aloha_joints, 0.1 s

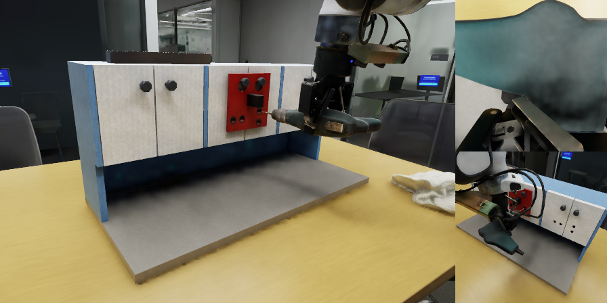R joints -6 -9 15 -138 3 135 -2, 488 80 215, 8 2 -100, -15 99 1, 68. Camera 43 545 360, 83 -46 -31, -47 -88 3
[-0.105, -0.161, 0.265, -2.408, 0.051, 2.349, -0.033, 0.78]

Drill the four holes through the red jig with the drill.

[-0.106, -0.148, 0.262, -2.403, 0.044, 2.361, -0.033, 0.33]
